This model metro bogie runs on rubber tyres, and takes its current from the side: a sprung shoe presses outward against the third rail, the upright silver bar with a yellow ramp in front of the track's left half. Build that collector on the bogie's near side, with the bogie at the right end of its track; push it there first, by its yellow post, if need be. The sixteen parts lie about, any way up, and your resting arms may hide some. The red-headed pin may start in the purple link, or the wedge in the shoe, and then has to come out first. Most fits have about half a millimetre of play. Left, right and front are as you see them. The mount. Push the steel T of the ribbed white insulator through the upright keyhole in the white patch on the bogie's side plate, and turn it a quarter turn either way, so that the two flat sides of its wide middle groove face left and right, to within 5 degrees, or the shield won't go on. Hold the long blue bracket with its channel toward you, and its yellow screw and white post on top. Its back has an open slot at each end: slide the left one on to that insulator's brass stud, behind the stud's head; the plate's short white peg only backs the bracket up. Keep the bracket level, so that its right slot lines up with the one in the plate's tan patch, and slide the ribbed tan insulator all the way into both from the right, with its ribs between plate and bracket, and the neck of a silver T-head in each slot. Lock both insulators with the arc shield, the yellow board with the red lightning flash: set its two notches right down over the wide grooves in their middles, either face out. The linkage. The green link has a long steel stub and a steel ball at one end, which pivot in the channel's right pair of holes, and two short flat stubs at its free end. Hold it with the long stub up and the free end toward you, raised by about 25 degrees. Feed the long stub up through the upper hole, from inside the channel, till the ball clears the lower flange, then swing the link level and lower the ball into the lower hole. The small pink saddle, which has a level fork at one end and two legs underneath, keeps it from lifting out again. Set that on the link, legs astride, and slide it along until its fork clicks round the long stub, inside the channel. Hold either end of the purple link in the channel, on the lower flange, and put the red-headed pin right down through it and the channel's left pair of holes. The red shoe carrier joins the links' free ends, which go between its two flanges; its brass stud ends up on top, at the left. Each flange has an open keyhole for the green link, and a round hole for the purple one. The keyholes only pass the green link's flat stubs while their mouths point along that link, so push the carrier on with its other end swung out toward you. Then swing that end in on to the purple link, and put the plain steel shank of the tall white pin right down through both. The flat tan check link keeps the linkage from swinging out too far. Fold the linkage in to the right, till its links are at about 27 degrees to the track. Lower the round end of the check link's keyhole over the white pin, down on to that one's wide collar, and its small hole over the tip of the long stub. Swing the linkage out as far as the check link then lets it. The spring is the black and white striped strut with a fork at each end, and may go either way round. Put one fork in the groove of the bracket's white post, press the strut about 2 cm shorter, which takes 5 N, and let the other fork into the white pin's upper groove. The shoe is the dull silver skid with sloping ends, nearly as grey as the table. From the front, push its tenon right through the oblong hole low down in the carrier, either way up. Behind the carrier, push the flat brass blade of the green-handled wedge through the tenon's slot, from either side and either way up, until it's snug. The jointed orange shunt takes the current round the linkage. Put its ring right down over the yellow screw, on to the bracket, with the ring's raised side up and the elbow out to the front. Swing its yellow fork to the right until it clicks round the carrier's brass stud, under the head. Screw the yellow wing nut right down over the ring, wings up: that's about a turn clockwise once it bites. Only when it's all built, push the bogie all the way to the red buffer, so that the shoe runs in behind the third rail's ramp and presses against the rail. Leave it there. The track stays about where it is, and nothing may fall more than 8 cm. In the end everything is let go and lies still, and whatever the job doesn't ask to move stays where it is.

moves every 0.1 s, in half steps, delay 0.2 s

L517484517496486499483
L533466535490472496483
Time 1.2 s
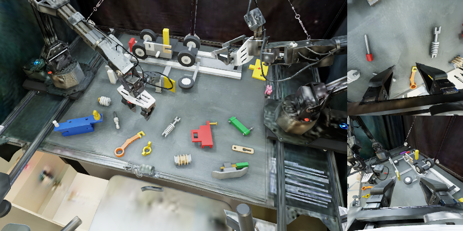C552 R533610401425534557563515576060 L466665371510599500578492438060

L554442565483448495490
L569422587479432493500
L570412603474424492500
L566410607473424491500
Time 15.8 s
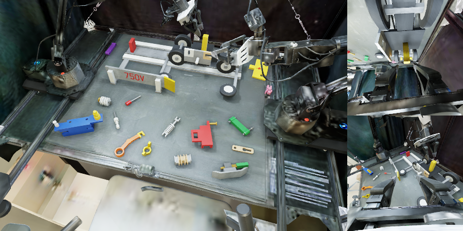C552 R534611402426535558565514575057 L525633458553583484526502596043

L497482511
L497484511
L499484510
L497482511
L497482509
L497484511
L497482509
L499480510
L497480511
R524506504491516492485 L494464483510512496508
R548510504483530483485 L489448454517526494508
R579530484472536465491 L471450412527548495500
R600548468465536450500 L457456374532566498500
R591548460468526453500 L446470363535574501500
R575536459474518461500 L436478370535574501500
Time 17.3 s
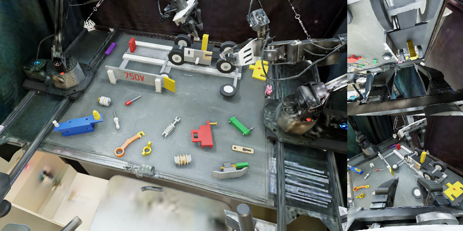C552 R545617400446555564580509560045 L521629446549585481550491586049

R540520475485510478500 L426480383534574499500
R517508488494504489500 L421484392532574498500
L413486403531574499500
R497496497 L409490410530576498500
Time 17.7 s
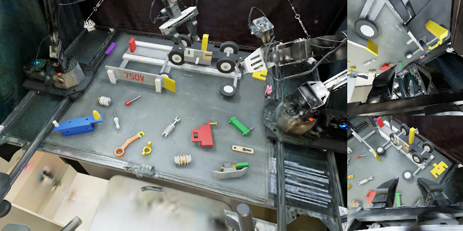C552 R556623396464570561586500552045 L507627421536590477586477545049

R496494499 L405496420530576498500
R494494497 L406502425528576496500
R494494497 L403510430528576496500
R494492497 L402516435527578498500
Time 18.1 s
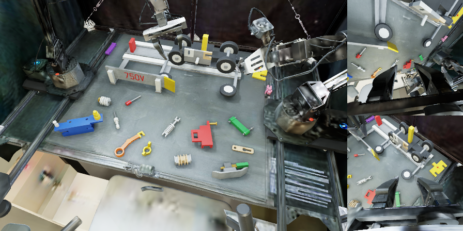C552 R556623396464571561586499552045 L492628408527594477596473502049

R494494497 L401524444527578498500
R494494497 L400530452524578498500
R493492499 L400536457524578498500
R493492499 L403542460523576497500
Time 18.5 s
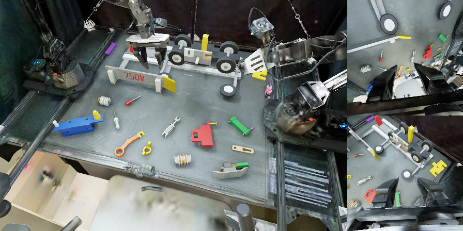C552 R556623396464571561586499552045 L474632396517597480584476452049

R494494497 L400546469523578497500
R494494497 L399546478521578498500
R493494499 L401546491521578498500
R494494497 L404548497518578498500
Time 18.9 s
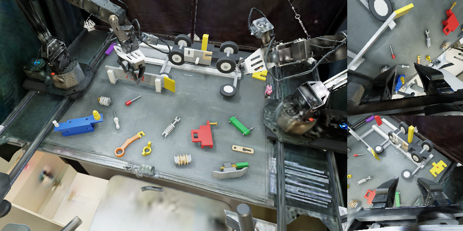C552 R556623396464571561586499552045 L454641389508599487545485412049

R494492497 L402548504517580500500
R493494499 L405548509517580500500
R493494499 L411550515516576501500
R494494497 L420552518514570502500
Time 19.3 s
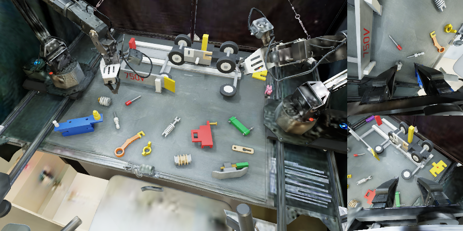C552 R556623396464571561586499552045 L438649389503600493503493400049

R493492499 L448562517511544503500
R496492499 L473568513509522503500
R496494499 L492546512506508500500
R494492497 L499520510
